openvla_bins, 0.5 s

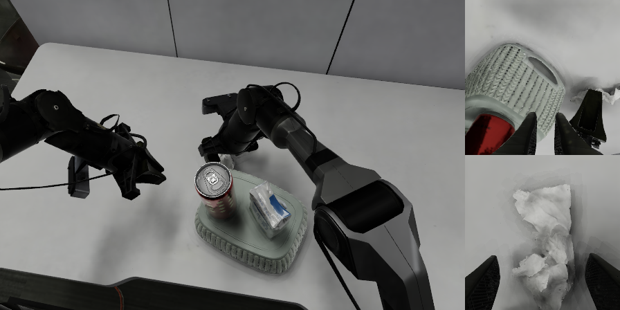R -22 -2 776, -31 38 87, 86 -27 43, 65. L -136 34 626, 54 39 75, -28 -76 59, 13. Camera 710, 0 -48 -87

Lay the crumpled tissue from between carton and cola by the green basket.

159 119 60 131 135 136 167 128 128 128 128 128 128 30
